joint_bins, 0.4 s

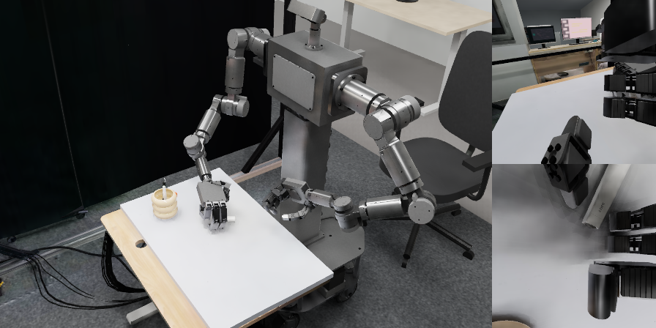R joints -79 97 -121 52 94 -39 59, 382 -78 17, -6 -5 -100, -71 -70 8, 41, tips -60 -66 137, -69 -116 136, -44 -132 134, -5 -90 64. L joints -83 -46 -43 106 -112 -34 -12, 261 160 149, 79 17 -59, 27 -96 8, 29, tips -57 89 122, -59 122 118, -37 148 126, -11 105 32. Camera 1163 1305 1367, -46 -69 -56, -83 56 0

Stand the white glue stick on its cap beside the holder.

128 128 128 128 128 129 129 89 128 128 128 128 128 128 128 129 127 128 128 128 128 128 128 128 128 128 128 61 128 128 128 128 128 128 128 128 128 128 128 128
